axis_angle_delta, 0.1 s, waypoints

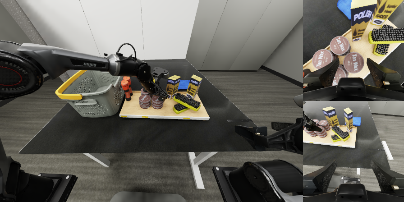R 100 -335 208, 72 -1 -69, 3 -100 5, 103. L 366 -74 119, 37 -37 -85, -71 -71 0, 83. Camera -22 -24 439, 73 -2 -68, -4 -100 -1

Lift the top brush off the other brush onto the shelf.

right position: 7.1 1.7 2.0; rotation: -0.32 0.61 0.72 21.6; gripper: 9.4
left position: -1.8 4.1 9.0; rotation: -0.26 -0.14 0.96 5.7; gripper: 8.5
